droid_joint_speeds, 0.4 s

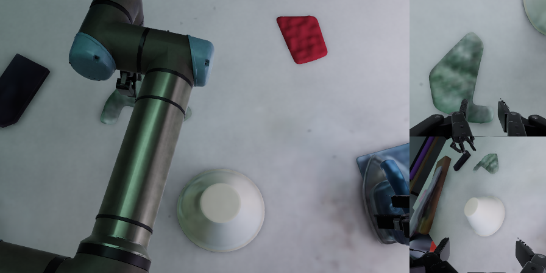R joints 38 -88 103 -63 -55 93, 425 -305 273, 13 78 -61, 43 -60 -68, 87. L joints 74 -44 52 -86 -90 -94, 741 160 129, -21 6 -98, -96 19 22, 43. Camera 356 17 1074, 26 -1 -96, -4 -100 0

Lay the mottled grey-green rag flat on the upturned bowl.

[0.01, 0.01, 0.00, 0.00, 0.00, 0.00, 0.00, 0.04, 0.67, -0.91, 0.33, -0.11, -0.25, 0.58]
